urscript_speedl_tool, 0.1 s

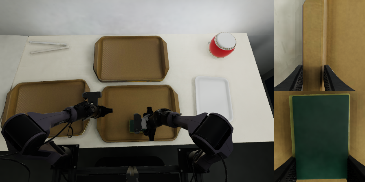R 65 919 163, -26 96 2, -4 -3 100, 57. L -171 904 235, 8 96 25, 99 -9 4, 27. Camera 942, 2 93 36, 100 -2 0

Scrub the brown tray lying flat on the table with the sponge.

speedl(in_tool([0.002, -0.029, -0.007, 0.02, -0.01, 0.03]), a=5) # right
rq_move(215) # right
speedl(in_tool([0.001, -0.006, 0.000, 0.00, 0.00, 0.00]), a=5) # left
rq_move(255) # left
